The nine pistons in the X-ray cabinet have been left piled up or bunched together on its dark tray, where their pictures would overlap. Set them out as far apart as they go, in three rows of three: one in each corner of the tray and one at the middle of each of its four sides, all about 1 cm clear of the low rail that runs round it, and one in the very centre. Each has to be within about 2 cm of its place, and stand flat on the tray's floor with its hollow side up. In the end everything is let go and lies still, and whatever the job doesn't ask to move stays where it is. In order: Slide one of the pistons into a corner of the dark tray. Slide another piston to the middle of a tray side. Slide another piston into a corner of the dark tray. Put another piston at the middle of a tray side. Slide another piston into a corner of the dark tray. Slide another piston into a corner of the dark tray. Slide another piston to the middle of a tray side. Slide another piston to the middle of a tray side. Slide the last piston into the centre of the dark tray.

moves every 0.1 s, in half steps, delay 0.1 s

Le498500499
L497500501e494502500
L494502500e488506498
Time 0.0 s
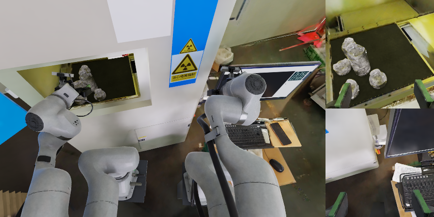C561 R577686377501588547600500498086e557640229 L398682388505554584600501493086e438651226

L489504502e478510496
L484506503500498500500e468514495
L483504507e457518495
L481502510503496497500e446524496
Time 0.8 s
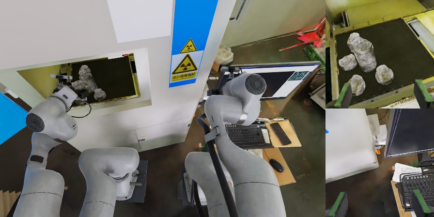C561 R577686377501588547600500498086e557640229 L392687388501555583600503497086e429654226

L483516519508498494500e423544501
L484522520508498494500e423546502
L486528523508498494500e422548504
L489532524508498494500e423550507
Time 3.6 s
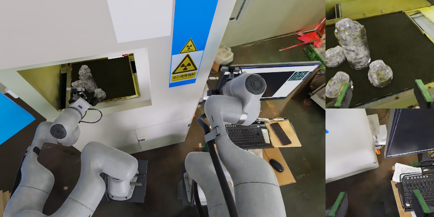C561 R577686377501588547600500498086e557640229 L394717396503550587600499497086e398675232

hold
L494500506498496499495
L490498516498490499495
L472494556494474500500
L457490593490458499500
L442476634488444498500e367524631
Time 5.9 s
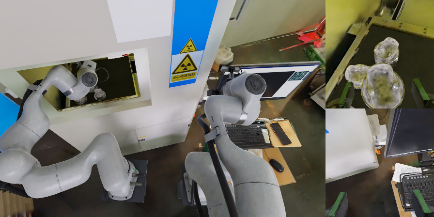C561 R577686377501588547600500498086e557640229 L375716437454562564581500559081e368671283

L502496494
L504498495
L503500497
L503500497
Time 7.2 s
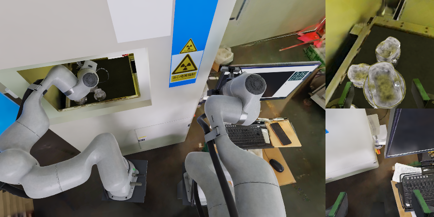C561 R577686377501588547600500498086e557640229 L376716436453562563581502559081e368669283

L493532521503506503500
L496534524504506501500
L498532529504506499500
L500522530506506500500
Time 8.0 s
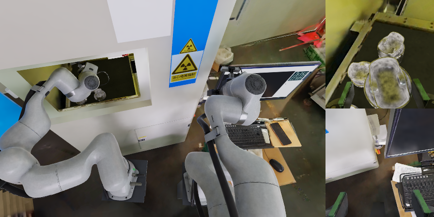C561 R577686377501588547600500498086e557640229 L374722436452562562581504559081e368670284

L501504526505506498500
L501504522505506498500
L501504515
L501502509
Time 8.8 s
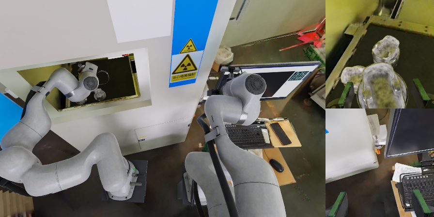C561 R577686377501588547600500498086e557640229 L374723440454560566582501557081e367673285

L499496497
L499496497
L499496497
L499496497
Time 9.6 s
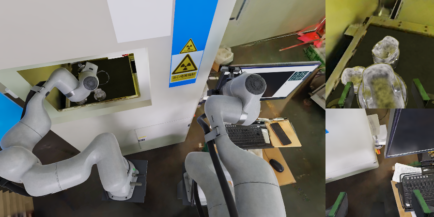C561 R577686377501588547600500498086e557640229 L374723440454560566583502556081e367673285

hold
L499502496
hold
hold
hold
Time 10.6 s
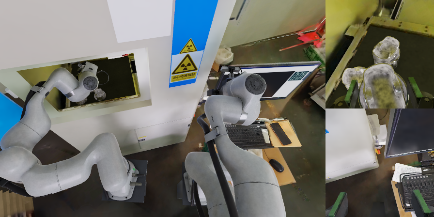C561 R577686377501588547600500498086e557640229 L374722440454560566583502556065e367673285

L501502498498498499460
L501502498498498499460
L501502498498498499460
L501502498500498500460
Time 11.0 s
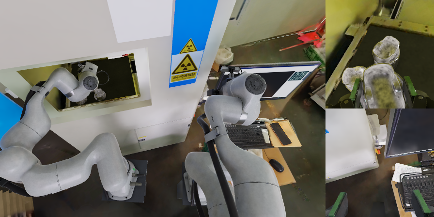C561 R577686377501588547600500498086e557640229 L374722439454560565583502556059e367673285

hold
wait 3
L500492500
L499482502
L510474519
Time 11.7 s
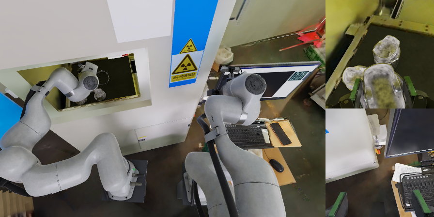C561 R577686377501588547600500498086e557640229 L374722439454561565582502557059e367672285

L521466537
L547474576
L566484612
L580500639
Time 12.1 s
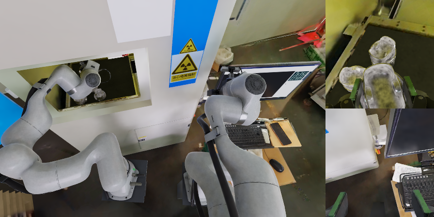C561 R577686377501588547600500498086e557640229 L378721442454561564582502557059e367672291

L586514653
L582526658
L576532658
L569538658
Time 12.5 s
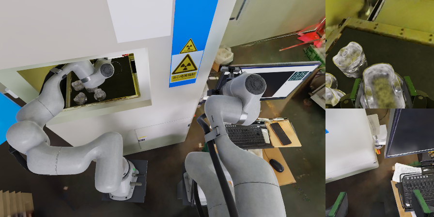C561 R577686377501588547600500498086e557640229 L394725461455563564583502556059e369672313

L567542657506500502490
L568552656506500500490
L570562656506500500490
L572576657505498498490
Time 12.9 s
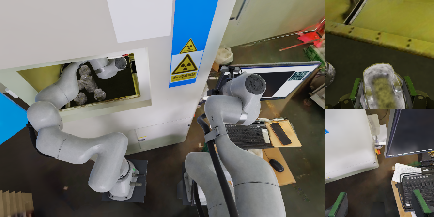C561 R577686377501588547600500498086e557640229 L406732480454562564583503556059e377675336

L574588658
L565590642
L552590624e599566603
L526574588e573544568
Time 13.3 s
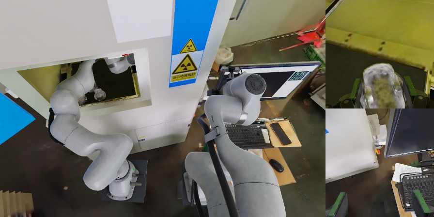C561 R577686377501588547600500498086e557640229 L421745500454563563582502557059e391684355

L505552563506502500490
L491524543508502501490
L486508533508504501490
L488498528508504501490
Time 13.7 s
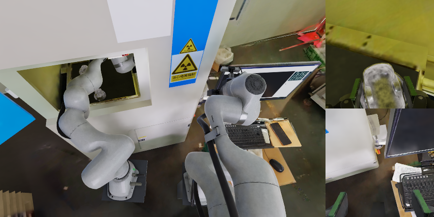C561 R577686377501588547600500498086e557640229 L422753505453563562581503558059e397688361

L493498525508504501490e509496505
L498498523506504500490e509496505
L498498523506504500490
L499494521506504502490
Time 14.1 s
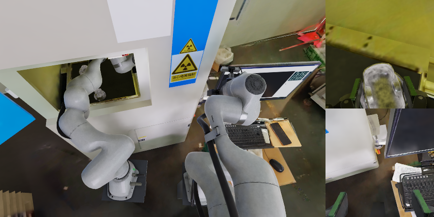C561 R577686377501588547600500498086e557640229 L422753505454563563581501558059e397688361

L498492518506504502490
L497492514505502504490
L497492508
L497494503
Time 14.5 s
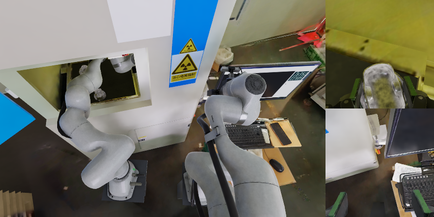C561 R577686377501588547600500498086e557640229 L422753508455562564582501557059e398688362

L498496499
hold
hold
hold
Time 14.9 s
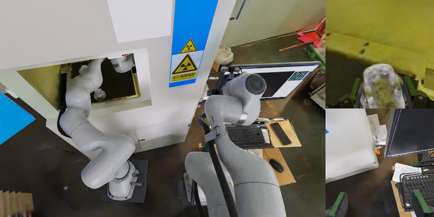C561 R577686377501588547600500498086e557640229 L421752508454560565582501557059e399687362

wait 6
L504506495
L505512493
L503514492
L502516494
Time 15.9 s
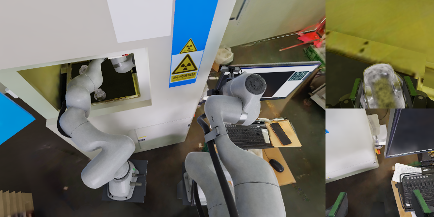C561 R577686377501588547600500498086e557640229 L422753508454560565582501557059e399687362

L499510497498500499514
L499506497499500497512e500494500
L499506497499500497512e502494501
L499506497499500497506
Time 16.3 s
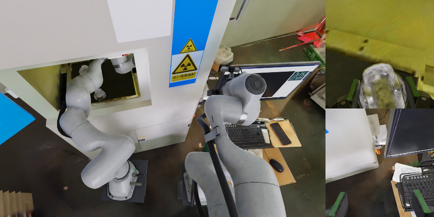C561 R577686377501588547600500498086e557640229 L422753507454560566582501557068e399687362

L497510497
L499510496
L499510496
L501506496
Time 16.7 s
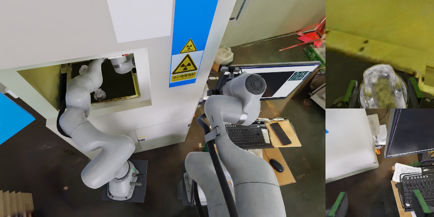C561 R577686377501588547600500498086e557640229 L422754507454560566582501557071e399687362

hold
hold
hold
L499480502
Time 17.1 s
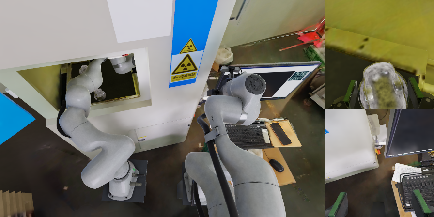C561 R577686377501588547600500498086e557640229 L422754507455561565582500557071e399687362

L499462502
L490444486
L483430469499502502500
L464424428499506502509
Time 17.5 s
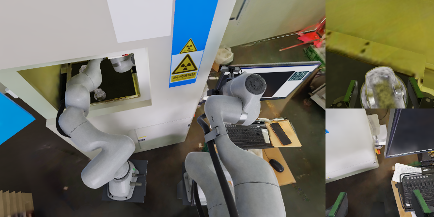C561 R577686377501588547600500498086e557640229 L421750507455561565582499557071e397684361

L446422390497508503509
L431426359497508503508
L426428342497510503500
L429434335499512504500
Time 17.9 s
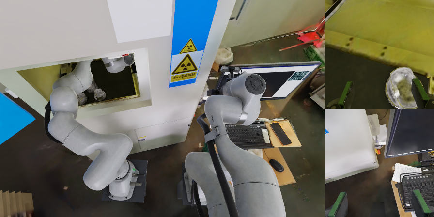C561 R577686377501588547600500498086e557640229 L411738493456561566583499556080e386673347

L436438333499512504500
L440444334499512504500
L442446340498512506500
L441450341498512506500
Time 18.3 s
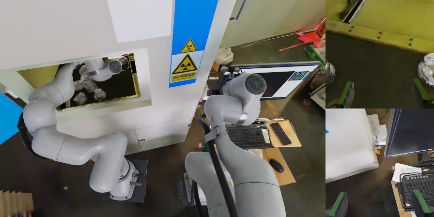C561 R577686377501588547600500498086e557640229 L399731470459561568585498553080e375664323

L442452346500512506500
L441456348501512504500
L441460350501512504500
L442466359501512504500
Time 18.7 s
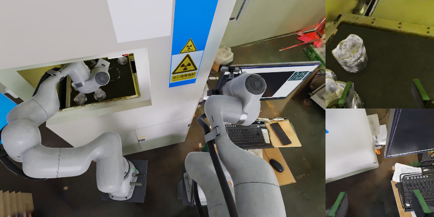C561 R577686377501588547600500498086e557640229 L388728447462562569587499550080e373658298

L445468366502512505500
L462472402502510505500
L478470435504508506500
L497470473504508508500
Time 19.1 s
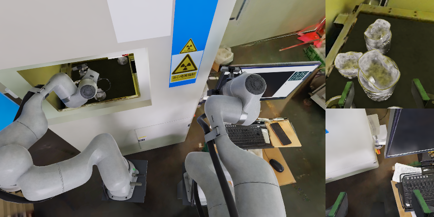C561 R577686377501588547600500498086e557640229 L380728430464563569588498548080e375657279

L509468499504508508500
L511466510506508508500
L508466513506506508500
L504468514506506506500
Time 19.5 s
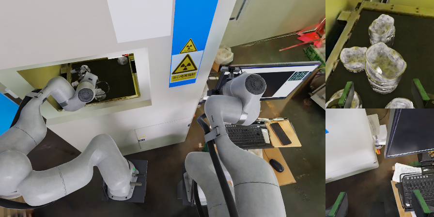C561 R577686377501588547600500498086e557640229 L380728427464563569588499547080e376656274

L502468513506506506500
L500472511504504506500
L499478508505502504500
L494488504
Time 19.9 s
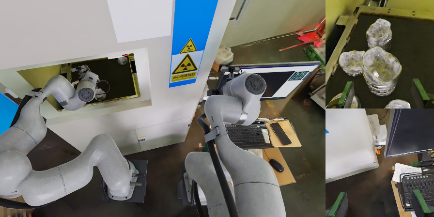C561 R577686377501588547600500498086e557640229 L381725428465561570589500545080e376656274

L491496501
L492500499
L496502499
hold
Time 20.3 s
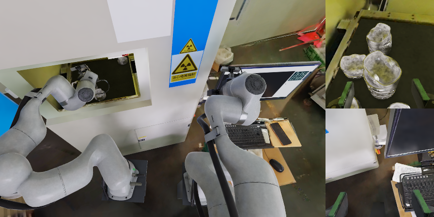C561 R577686377501588547600500498086e557640229 L380723429464560571589500545080e375658273

L501504498
L503504499
L503504499
L503504499
L503504499
L503504499
L503504499
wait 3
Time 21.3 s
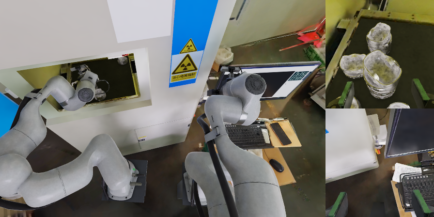C561 R577686377501588547600500498086e557640229 L380724428464560571589500545080e375659273

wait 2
L496502505497494501500
L495504509497490501500
L490508522500468500500
L487510538500448500500
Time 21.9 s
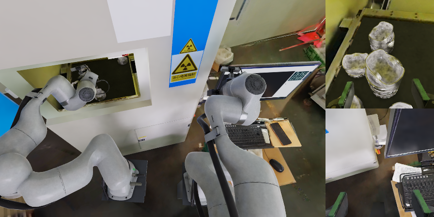C561 R577686377501588547600500498086e557640229 L379725428461561569588501548080e375659275

L486508550500434500500
L487502561501428503500
L490496554501442503500
L489494543501458503500
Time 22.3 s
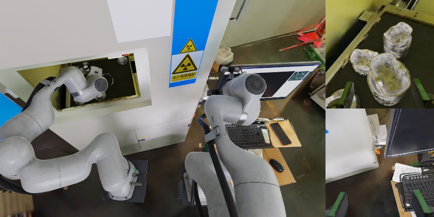C561 R577686377501588547600500498086e557640229 L377728433442561554570503572080e373656290

L486496523503474499500
L479498505501484496500
L480502497500490494500
L485504495500492494500
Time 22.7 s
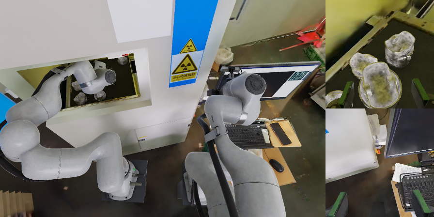C561 R577686377501588547600500498086e557640229 L377727437434559547560504580080e375652302

L491504495500494494500
L495504496500494494500
L496502499499496496500
hold
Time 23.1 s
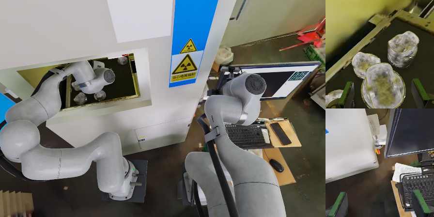C561 R577686377501588547600500498086e557640229 L376727437434560545559503581080e375652302

hold
hold
hold
L504498501
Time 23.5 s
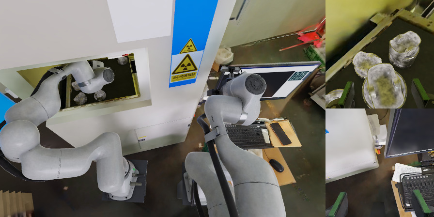C561 R577686377501588547600500498086e557640229 L375727437434561545558503582080e375652302

L504498501
L504498501
L504498501
L504498501
L503504503
L500512506501502503500
L495520507
L491526507
L488528511
L487524512
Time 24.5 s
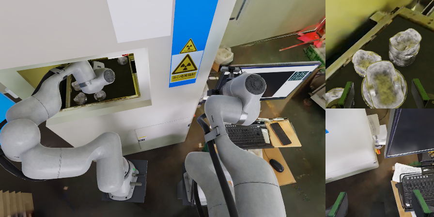C561 R577686377501588547600500498086e557640229 L375730436434561544558504582080e375652303

L488518515
L491514514
L493508513
L495504513
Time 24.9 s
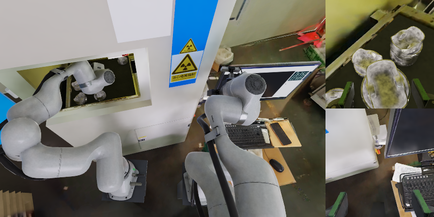C561 R577686377501588547600500498086e557640229 L374732437434561544557504582080e375653304

L496502511
L496502511
L496502511504502501460
L496502511504502501460
L496504511504502501460
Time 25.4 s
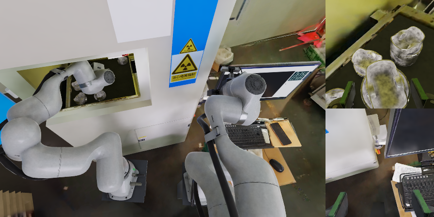C561 R577686377501588547600500498086e557640229 L374732437434561544557504582069e375653304

L497504509502502501460
L496506505500502500460
L497506503500502500460
L499506502500500500460
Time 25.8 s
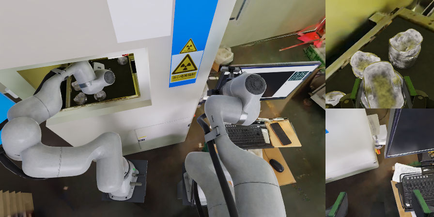C561 R577686377501588547600500498086e557640229 L374732438433559545558503581059e375653304

L500506500499500497460
L502506501
L503506499
L503506499
L503506499
L503496499
L504486499
L516480521
L528474542499498497490
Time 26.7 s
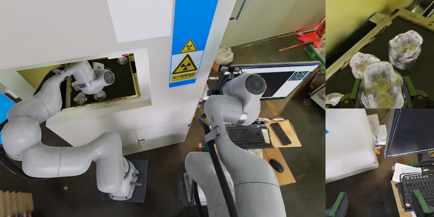C561 R577686377501588547600500498086e557640229 L373732439433559545558503581059e375654306

L559484580498494499490
L580492611499490502490
L602502621498486506490
L617506620501484504490
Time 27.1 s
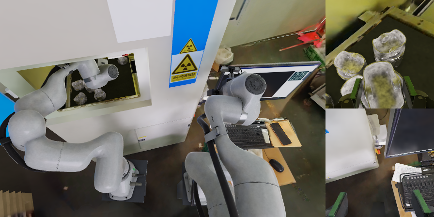C561 R577686377501588547600500498086e557640229 L381732449434561544557502582059e376656316

L632512602501484503490
L636514584502482501490
L636504561502480501490
L635494545504480501490
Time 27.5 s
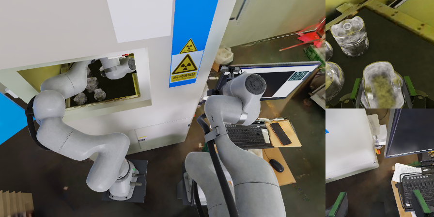C561 R577686377501588547600500498086e557640229 L406740465432561540553504585058e388662343

L632494528506480502490
L629500514505480504490
L590510504505484504490
L555518500505486504490
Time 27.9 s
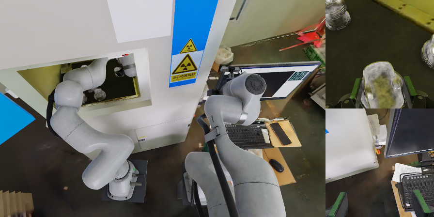C561 R577686377501588547600500498086e557640229 L429746467430562536548504588058e399667357

L515514501506488502490
L487506502506488502490
L477490505508490503490
L477492505506492502490
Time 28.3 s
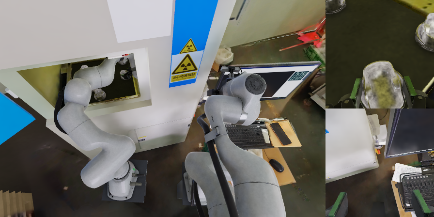C561 R577686377501588547600500498086e557640229 L433752467429561534546504589058e404670362

L482490504506494502490
L482490504504494501490
L482490504504494501490
L482490504504494501490
L482490504504494501490
L484490503504494501490
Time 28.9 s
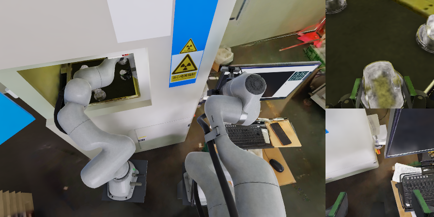C561 R577686377501588547600500498086e557640229 L432752467428561534545503589058e404671362

L486490504504496501490
L489490500
L494490500
L494490500
